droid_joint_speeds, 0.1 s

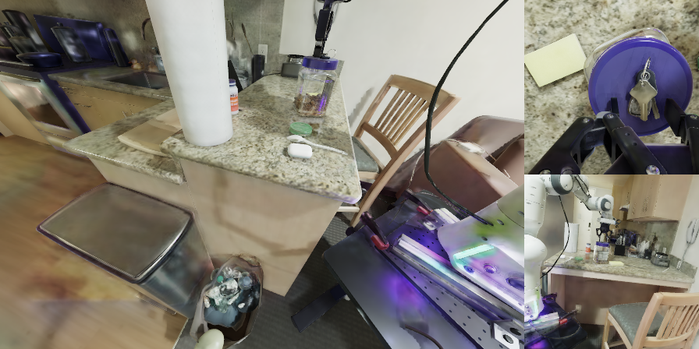R joints 1 8 8 -98 0 105 -32, 596 98 189, -1 0 -100, -64 77 1, 52. Camera 97 571 239, 64 -38 -67, -47 -88 6

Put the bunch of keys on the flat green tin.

[0.00, 0.04, 0.00, 0.05, 0.00, -0.04, 0.00, 0.59]
